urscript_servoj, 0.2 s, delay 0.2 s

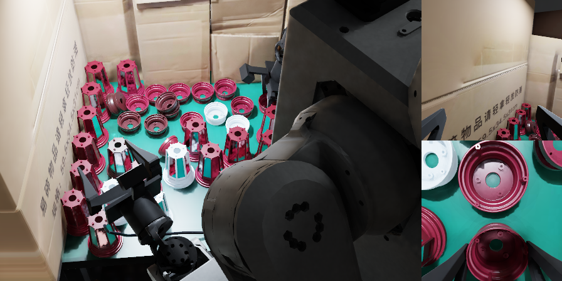R joints -53 -60 92 94 -42 -40 20, 503 -266 31, 13 22 -97, 87 -50 1, 58. L joints -47 4 3 -138 7 -10 -1, 359 245 344, 98 1 20, 0 -100 3, 89. Camera -196 434 1109, 50 -37 -79, -59 -81 0
servoj([-0.9282, -1.0425, 1.6094, 1.6474, -0.7406, -0.7057, 0.3507]) # right
rq_move(91) # right
servoj([-0.8138, 0.0724, 0.0601, -2.4140, 0.1189, -0.1678, -0.0088]) # left
rq_move(3) # left

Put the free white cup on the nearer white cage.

rq_move(46) # right
